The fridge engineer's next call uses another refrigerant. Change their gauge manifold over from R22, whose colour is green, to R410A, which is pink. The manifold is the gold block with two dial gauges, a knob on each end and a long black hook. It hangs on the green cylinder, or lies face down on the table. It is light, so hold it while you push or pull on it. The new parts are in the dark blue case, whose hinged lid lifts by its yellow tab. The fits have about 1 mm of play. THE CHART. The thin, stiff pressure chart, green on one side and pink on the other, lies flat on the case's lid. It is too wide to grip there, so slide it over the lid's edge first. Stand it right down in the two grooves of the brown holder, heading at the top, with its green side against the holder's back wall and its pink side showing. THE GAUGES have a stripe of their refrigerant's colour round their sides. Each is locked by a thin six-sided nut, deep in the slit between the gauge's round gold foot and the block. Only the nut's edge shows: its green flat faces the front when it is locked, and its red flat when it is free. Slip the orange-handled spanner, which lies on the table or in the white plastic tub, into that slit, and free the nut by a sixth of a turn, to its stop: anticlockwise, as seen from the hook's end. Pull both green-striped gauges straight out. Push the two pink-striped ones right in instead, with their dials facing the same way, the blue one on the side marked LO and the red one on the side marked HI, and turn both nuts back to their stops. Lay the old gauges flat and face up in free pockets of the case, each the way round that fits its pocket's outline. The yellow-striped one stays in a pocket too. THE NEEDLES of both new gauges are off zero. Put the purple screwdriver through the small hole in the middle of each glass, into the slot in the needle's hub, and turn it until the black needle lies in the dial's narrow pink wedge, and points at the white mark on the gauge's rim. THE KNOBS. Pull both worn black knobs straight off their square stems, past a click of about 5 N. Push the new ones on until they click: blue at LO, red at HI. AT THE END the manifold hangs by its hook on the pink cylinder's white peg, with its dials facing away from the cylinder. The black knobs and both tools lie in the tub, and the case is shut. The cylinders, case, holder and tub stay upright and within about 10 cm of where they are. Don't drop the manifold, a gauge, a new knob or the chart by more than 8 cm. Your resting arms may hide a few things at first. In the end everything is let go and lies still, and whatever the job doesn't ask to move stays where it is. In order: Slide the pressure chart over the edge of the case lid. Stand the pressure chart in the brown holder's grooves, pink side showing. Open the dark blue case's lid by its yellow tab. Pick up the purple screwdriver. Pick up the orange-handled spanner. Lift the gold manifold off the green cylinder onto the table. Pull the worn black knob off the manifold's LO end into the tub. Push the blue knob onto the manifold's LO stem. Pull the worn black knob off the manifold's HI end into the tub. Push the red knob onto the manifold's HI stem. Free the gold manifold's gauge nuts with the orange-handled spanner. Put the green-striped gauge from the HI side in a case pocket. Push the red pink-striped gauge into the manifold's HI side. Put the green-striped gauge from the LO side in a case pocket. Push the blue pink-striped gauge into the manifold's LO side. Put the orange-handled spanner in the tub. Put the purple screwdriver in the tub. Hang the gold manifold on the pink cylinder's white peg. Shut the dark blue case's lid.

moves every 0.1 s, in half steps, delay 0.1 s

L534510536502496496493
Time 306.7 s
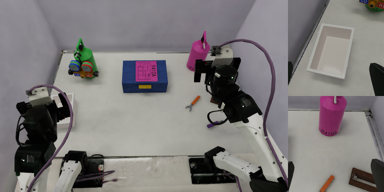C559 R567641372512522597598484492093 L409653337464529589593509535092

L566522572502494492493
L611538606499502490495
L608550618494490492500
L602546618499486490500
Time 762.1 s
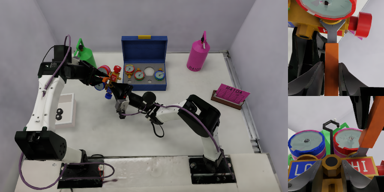C559 R460676374409476533537419545022 L456662375557567547539427557016

R505472488425482524490 L500496496
R506470492425482524490 L500496498
R508468496425480524490 L502494500
R508468500425480524490 L502494502
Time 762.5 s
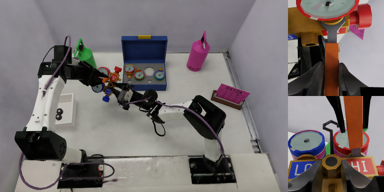C559 R461673372409476534541440569022 L456663374557568546539428558016

R508466504427480524490 L500494504
R508464508429482524490 L498494504
R504468508441486519490 L498494504
R504472508453490516490 L498494504
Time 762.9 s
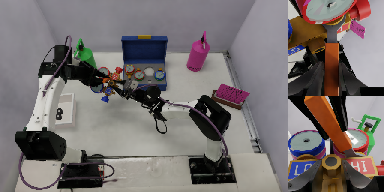C559 R462669373409475534541466584022 L457663374557568546539428558016

R502476508465494510490 L500494504
R500480508474496509490 L500496504
R500482508478496505490 L500498506
R500484508482496503490 L500498504
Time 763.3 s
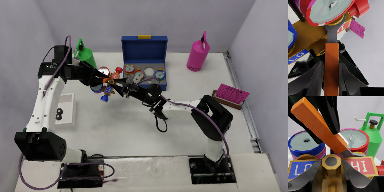C559 R463668373410475535541476588022 L457662374557568546539428557016

R500484506484498503490 L500498504
R498486506484498503490 L500498504
R498486506484498503490
R498488504486498503490
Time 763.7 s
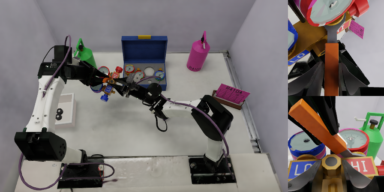C559 R463667373410475535541479589022 L457662374557567547539428557016

R498492500488498501490
R498496498492498502490
R498496498
R498496498
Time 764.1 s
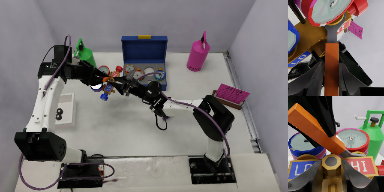C559 R463666374410476536540483590022 L457662375557567547539427556016

R498496498
R498496498
R498498498
R500496498
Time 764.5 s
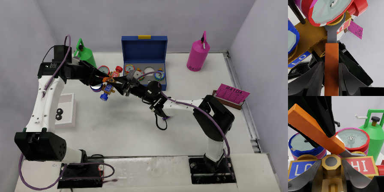C559 R463666374410476536540484590022 L457662375557567547539427557016

R500496498
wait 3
R498502498516504495490
R496508496531508490490
R496510496529508490490 L500502500500498502490
R496510496524506491490 L500502500
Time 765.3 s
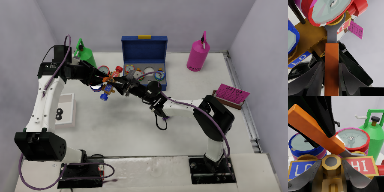C559 R463666374410476536541483590022 L457662375557567547539427556016

R496510496521504491490 L500502498496494502490
R498512496518502493490 L498502496498492502490
R496512496518502493490 L499500490496494502490
R498512496516502493490 L501496484496496500490
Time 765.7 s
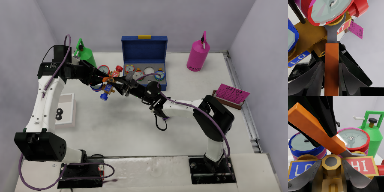C559 R462666374410476537541480589022 L457661375557567548540426555016

R498512498514502493490 L501498484494496500490
R500516500512502493490 L499500486490500495490
R500518500508502494490 L497500486486504493490
R502518502504502494490 L495498486488502493490
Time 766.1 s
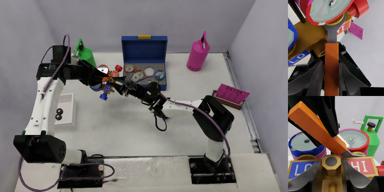C559 R462665373410475535541475587022 L456660374556566550540426554016

R502518502 L497498486488502495490
R502522504 L499502484490498497490
R502522506 L501500482492496500490
R504522506494502496490 L501500482492496500490
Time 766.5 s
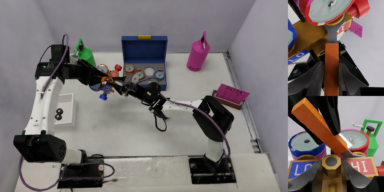C559 R462665373410474534541471587022 L456659374557566549540426554016

R502522506494502498490 L501500484492496500490
R502520508494502498490 L501502484492496498490
R502520508494502496490 L499502486492496498490
R502518508494502496490 L499500488492496498490
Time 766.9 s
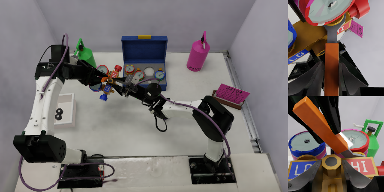C559 R462665372410474533540471587022 L456659373557566548540426554016

R502518508494502496490 L501500488492496498490
R500518508494502496490 L501500486492496498490
R500518508494502496490 L501500488494498500490
R500516508494502496490 L501500490
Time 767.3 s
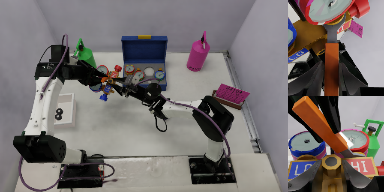C559 R462665372409474533540471587022 L456659373557567548539426555016

R500516508496502496490 L500502494
R500512508 L500502496
R500508506
R500502504
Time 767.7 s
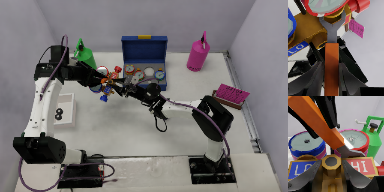C559 R462667372409476533540472587022 L456659371556568547539428557016

L502498504
L502496504
R500496500 L502496504
L502496504
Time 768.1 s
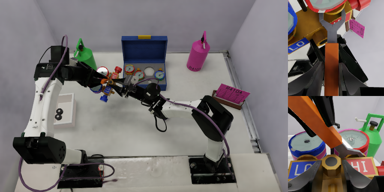C559 R462667372409477534540472587022 L455660371556568547539428558016

R500496500 L502496504
L502496504
L502496504
L502496504
L502496504
L502492494500500498490
L501486484
L499480474
L498476464
L498470458
L496466458500500498490
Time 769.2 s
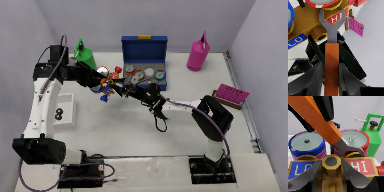C559 R462667372409477534540472587022 L456658370556568547539428557016

L496476466
L495488474
L497498482
L497500486
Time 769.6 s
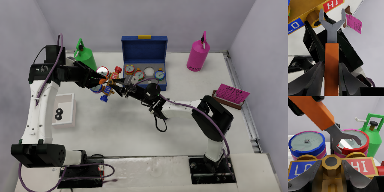C559 R462667372409477534540472587022 L455654367557567548538427556016

L497500488
L497498488
L499498490
L499498490
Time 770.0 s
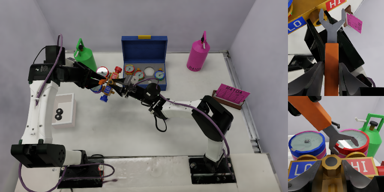C559 R462667372409477534540472587022 L455654366557567547538428558016

L500498494
hold
hold
hold
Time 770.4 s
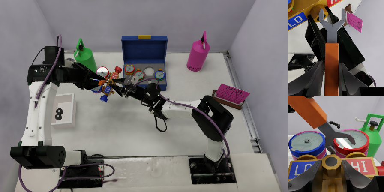C559 R462667372409477534540472587022 L455653365557567547538427557016

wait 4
R498500496524506493490 L495504486
R496500492549512485490 L490504469498502498490
R495506488565516479490 L482508457
R493512486571518476490 L481512449
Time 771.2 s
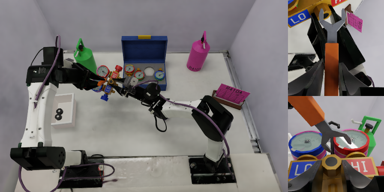C559 R462667373409476534541461583022 L454653363557567548538427557016

R489522479571518476490 L484520453
R493530480571520474490 L486526459
R495536482571520474490 L486534467496504500490
R499538484572522472490 L485538475
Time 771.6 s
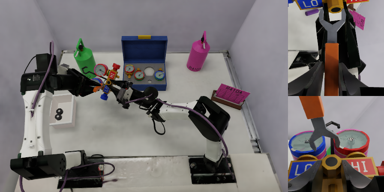C559 R459667370408474530539432562022 L451655357557566549538426556016

R499534486571522474490 L487542481498504500490
R499532484571522474490 L487544485
R497534482569522476490 L488546493502504502490
R497536480567520476490 L488544503
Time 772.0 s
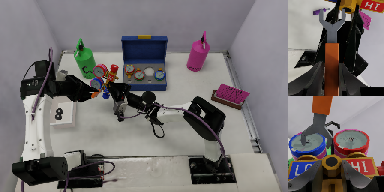C559 R458670369407475529534412534022 L448661354557568547538428558016

R499534484547516482490 L495538514504502502490
R503530488527510487490 L499532522502502500490
R506522492512506493490 L503522520
R508518494506504496490 L503514516
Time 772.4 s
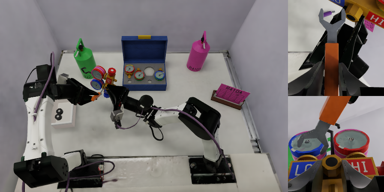C559 R456673367407477528528405513022 L447666354557568547539428557016

R508518492504504496490 L501512512
R508518492 L501512510
R506520492 L502512508
R506520494 L504512508
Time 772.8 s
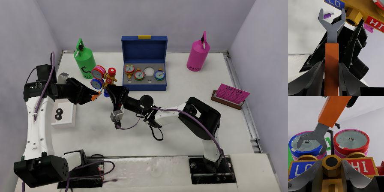C559 R457672367407476528528405511022 L447666355556567548539427556016

R504518494 L502510506
R502510494 L502506504
R500502496
hold
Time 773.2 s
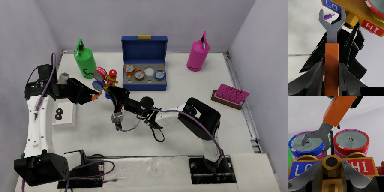C559 R458675366407478529526404510022 L446668356557568547539428557016

hold
hold
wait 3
L503502510502498498490
L503504520
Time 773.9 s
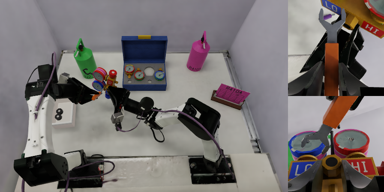C559 R458675366407477529526404510022 L447668356557568547539428557016

L505506526506496498490
L501502524506496498490
L501504518
L499504514502498500490
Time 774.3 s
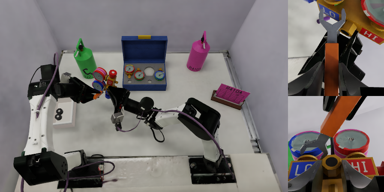C559 R458675366407477529526404510022 L448669359557566548538427556016

L501504510
L504504508
L506506506
L506506506
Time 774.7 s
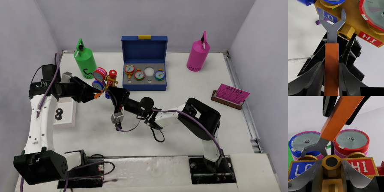C559 R458675366407477529526404510022 L448670360558566548538426556016

L504508508
L504510508
L502508506
R498498496 L500506504
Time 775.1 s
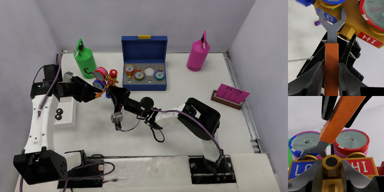C559 R458675367408478531527404510022 L449670361558565549537426555016

R498496496 L500504502
R498496494 L498504502
R498496494 L498504502
R498498494 L498504502
R498496496 L498504500
R498496496 L498504500
R498496496
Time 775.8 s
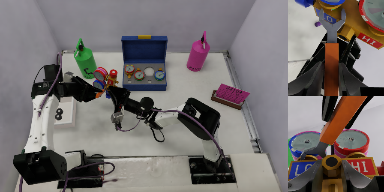C559 R458675367407478530526404510022 L449671361557566549538426556016

hold
R502496502
R502498502
R502496502
R502496502
R502496502
R502496502 L500506506
L499510510500498500490
L501510512
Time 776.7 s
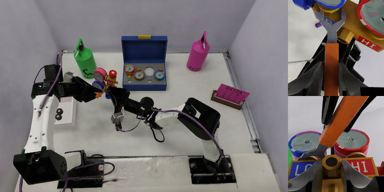C559 R457675366407478529526404510022 L449671361557566549538426556016

L501510514
L501508512
L501510514
L501510516
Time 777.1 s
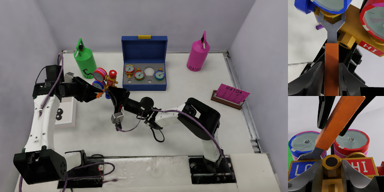C559 R457675366407478529526404510022 L449673362556566549538426556016

L501510516
L501512516
L501508512
L502506508
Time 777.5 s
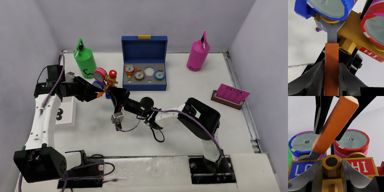C559 R458675366407478529526404510022 L449674364556566549538426556016

L500504506
L500504506
L500504506
L500504506
L500504506
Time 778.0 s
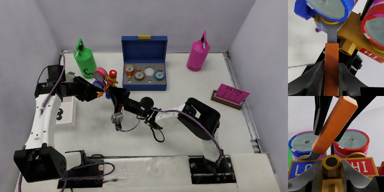C559 R458675367407478530526404510022 L450674364556566549537426556016

L498502504
R500496498
R500494498
R500494498
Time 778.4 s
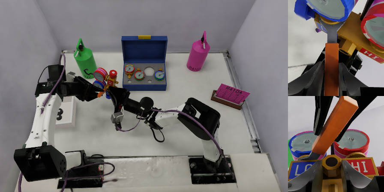C559 R458676367407479530525404510022 L450675364557566549537426556016

R500494498
R500494498
R502494504479492509490
R505492510457486518490
R507490516443482523490
R509484519437480525490
R509484521435480525490 L502494500
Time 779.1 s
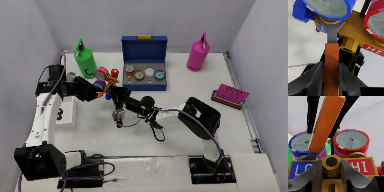C559 R459676368408477531531408526022 L450676364557567548537427557016

R509482523430480526490 L502492500
R509484526430480526490 L500492502
R506484528432482526490 L500492504
R505484522451488519490 L500492504
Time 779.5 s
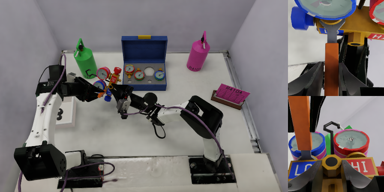C559 R460675371408475531538423552022 L450676364557567547537427558016

R501484516469492512490 L500492504
R499484512482496507490 L500492504
R499484510488498505490 L500492504
R498484508490498503490 L500494502
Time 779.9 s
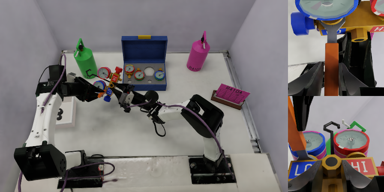C559 R461675373409474531540432562022 L450676364557567548537427558016

R498486508490498503490 L500494502
R498486508490498503490 L500494502
R498490506492498502490
R498494502494498500490
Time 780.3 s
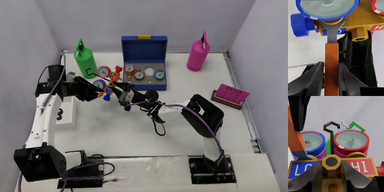C559 R461674374409474532541434563022 L450675364557566549537426556016

hold
hold
hold
hold
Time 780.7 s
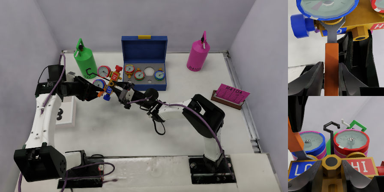C559 R461674374409475532541436565022 L450674365557566550537426556016

hold
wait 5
R502500504479494509490
R503502510457486516490
R505504516443482521490
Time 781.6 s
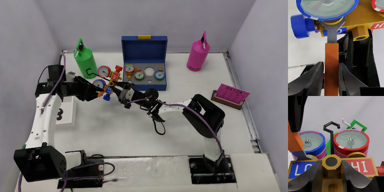C559 R461674374409475533541439568022 L450675364557566549537426556016

R505504520439482525490
R503508520439482525490
R503512522439482525490 L498504502
R499512518453486520490 L498506502
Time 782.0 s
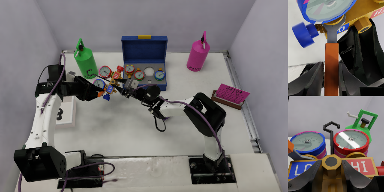C559 R463674378410475534542464583022 L450674364558565549537425555016

R497514514467490516490 L496508502
R493514510479494511490 L496510502
R494514508485494509490 L494510502
R492510506492496508490 L496510502
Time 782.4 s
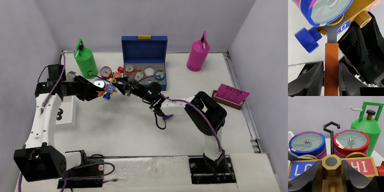C559 R464674379410476535541480589022 L451674364558565549537425555016

R492508506494496508490 L494508502
R494508506494498508490 L496506502
R494508506494498508490 L496506502
R496506504496498508490 L498504502
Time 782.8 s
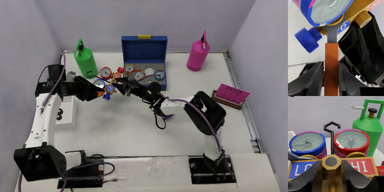C559 R463675380410476535540482590022 L450674364557566549537426556016

R498500504498498506490
R502498502
R502494502
R502494502 L504498500
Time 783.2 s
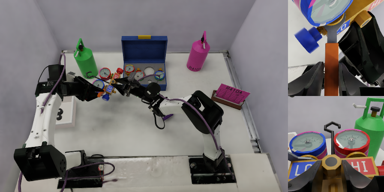C559 R462676380410475535539484591022 L449675364556567549538427557016

R502494502
R502494502
R502494500
R502496500
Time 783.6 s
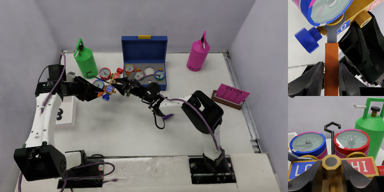C559 R462676380410475534539485591022 L450675365556567549538427557016

R502494500
R502494500
R500496500
R500494494516504495490 L500500498
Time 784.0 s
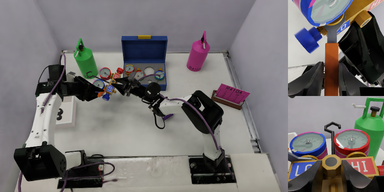C559 R463676380410475535539485591022 L450675365556566549537427557016

R499494490531508488490 L500502500498500502490
R499494490529508490490
R497494490524506491490
R499498490516504493490 L498502496496496502490
R499498490514504493490 L498500492498494504490
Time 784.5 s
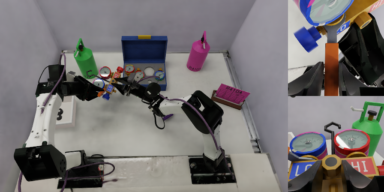C559 R463676380410474534540479589022 L450675365556566550538426555016

R499500490512504493490 L501498486496496502490
R498498492512504493490 L501496480
R500502494510504493490 L503498482494498500490
R500504496508504492490 L501496480492502498490
